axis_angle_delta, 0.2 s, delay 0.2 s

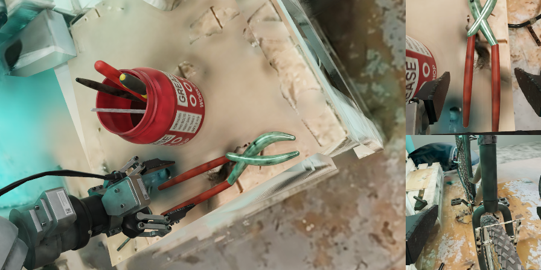R 423 -333 230, 92 26 -28, 26 -97 -3, 100. L 418 354 74, 23 -32 -92, -87 -50 -4, 68. Camera 457 -8 689, 5 47 -88, 1 -88 -47

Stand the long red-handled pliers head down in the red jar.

left position: 0.0 -0.5 -1.4; rotation: 0.22 0.56 -0.80 5.6; gripper: 6.9
